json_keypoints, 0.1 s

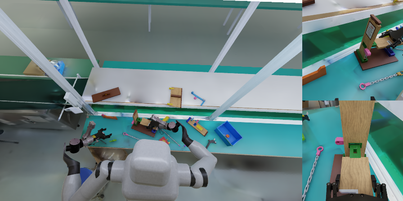R 389 45 106, 26 83 -49, 95 -31 -1, 64. L 268 364 164, 56 -55 -62, -58 -80 18, 69. Camera 12 8 1196, 49 1 -87, 6 -100 2
{"right": {"points": [357.5, -54.5, 165.4, 349.4, 58.0, 106.7, 429.2, 32.2, 106.2]}, "left": {"points": [200.4, 429.9, 238.9, 242.2, 328.9, 172.4, 293.5, 399.6, 156.6]}}

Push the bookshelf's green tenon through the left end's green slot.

{"right": {"points": [358.4, -51.5, 165.3, 369.8, 54.6, 106.5, 410.7, 41.4, 106.3]}, "left": {"points": [200.3, 429.6, 238.9, 242.0, 328.4, 172.4, 293.6, 399.5, 156.6]}}
